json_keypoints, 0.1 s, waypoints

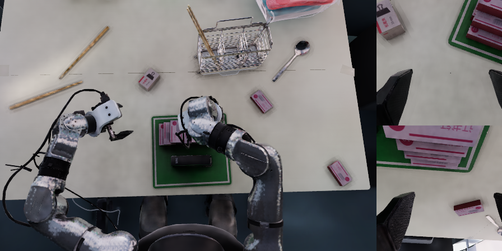R 328 -89 89, 7 -33 -94, 99 16 2, 79. L 333 180 88, 29 -64 -71, -91 -41 0, 78. Camera 149 7 863, 21 -1 -98, -1 -100 1
{"right": {"points": [319.6, -48.9, 201.8, 279.5, -96.2, 87.8, 377.1, -80.9, 89.9]}, "left": {"points": [298.1, 256.8, 173.5, 287.9, 159.6, 88.4, 377.5, 199.6, 88.5]}}

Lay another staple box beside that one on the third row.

{"right": {"points": [338.2, -104.1, 190.3, 313.4, -171.0, 81.6, 407.1, -135.6, 84.6]}, "left": {"points": [298.6, 256.7, 173.9, 287.5, 159.7, 88.2, 378.2, 199.8, 88.5]}}
